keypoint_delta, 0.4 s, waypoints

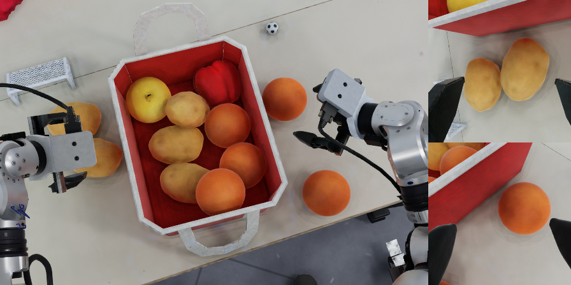R 152 818 316, -70 62 34, 45 1 89, 81. L -214 808 253, 37 84 41, 15 38 -91, 80. Camera 927, 0 95 31, 100 0 0

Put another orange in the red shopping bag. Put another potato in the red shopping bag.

R500531510511515529535496525 L493532491477511490494506500
